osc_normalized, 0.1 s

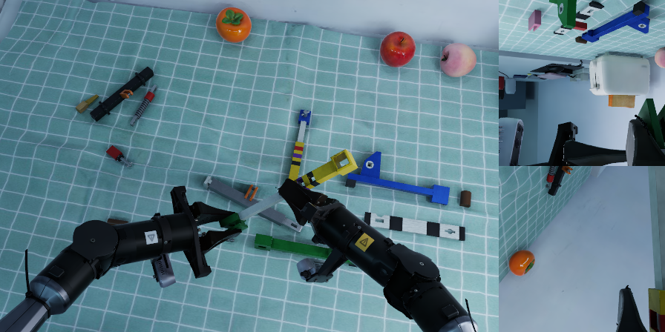R 304 -17 266, 60 77 -24, -23 45 86, 35. L 254 76 211, 41 -79 -46, 89 46 1, 23. Camera -5 3 1022, 41 6 -91, 15 -99 0

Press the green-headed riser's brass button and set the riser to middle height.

[0.000, 0.000, 0.000, 0.000, 0.000, 0.000, 0.30, 0.000, 0.000, 0.000, 0.000, 0.000, 0.000, 1.00]
